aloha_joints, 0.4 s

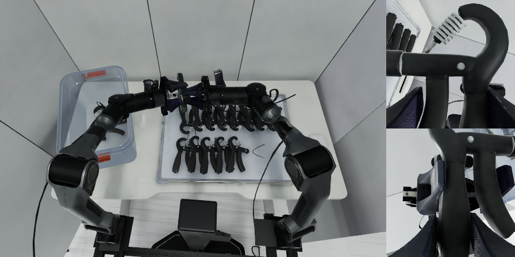R joints 25 108 -88 86 60 2, 370 49 331, 10 98 -17, -26 -14 -96, 30. L joints -8 98 -69 -93 52 6, 409 63 299, 44 -87 -22, 35 -7 94, 57. Camera -89 6 961, 47 2 -88, 3 -100 -1
[-0.143, 1.705, -1.196, -1.623, 0.904, 0.097, 0.56, 0.428, 1.884, -1.542, 1.509, 1.049, 0.039, 0.30]

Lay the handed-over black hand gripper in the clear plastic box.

[-0.142, 1.706, -1.196, -1.624, 0.899, 0.107, 0.15, 0.428, 1.885, -1.545, 1.506, 1.050, 0.052, 0.47]
